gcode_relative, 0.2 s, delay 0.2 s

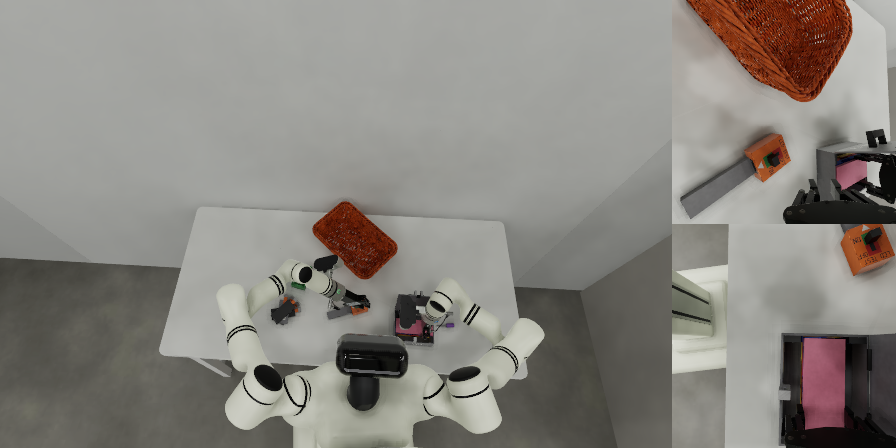R 257 -229 53, 0 0 -100, 100 -8 0, 49. L 316 -28 106, -6 -62 -78, -7 -78 63, 20. Camera -90 48 1405, 48 1 -87, 0 -100 -1

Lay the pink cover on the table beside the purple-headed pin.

T1 G91 G1 X-0.8 Y-5.4 Z23.7 A0.0 B0.0 C0.0 S39.6
T2 G91 G1 X0.0 Y0.0 Z0.0 A0.0 B0.0 C0.0 S19.9
